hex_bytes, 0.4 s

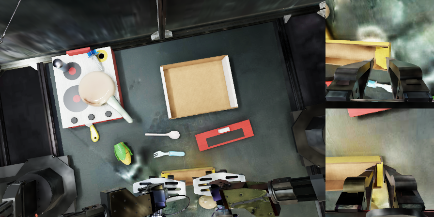R 172 750 -165, 7 100 0, 99 -7 8, 8. L 11 724 -179, 23 97 -5, -97 22 -8, 19. Camera 767, 0 100 7, 100 0 0

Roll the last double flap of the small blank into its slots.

800800800800800800FFF80780083065374B7EBDE2
